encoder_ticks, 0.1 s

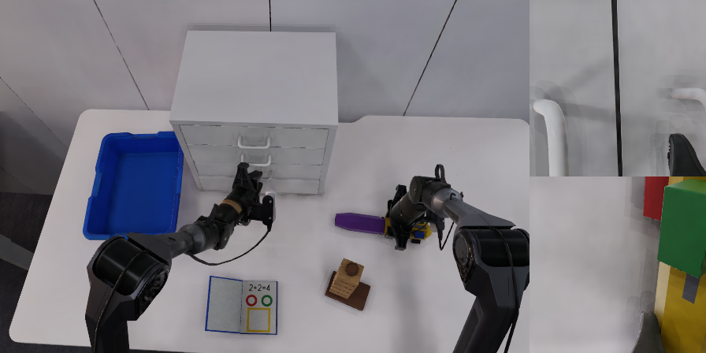R joints 1 120 -68 7 41 95, 366 -278 28, 1 12 -99, -99 15 0, 44. L joints -30 116 -54 -10 -31 85, 446 66 139, 80 -37 -47, -50 2 -87, 24. Camera 1 7 1014, 46 4 -89, 2 -100 -4
2059,3410,1270,2123,2513,3124,44,1702,3371,1438,1938,1694,3014,24

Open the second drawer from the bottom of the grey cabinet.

2059,3410,1270,2123,2513,3124,0,1702,3373,1437,1936,1693,3017,24
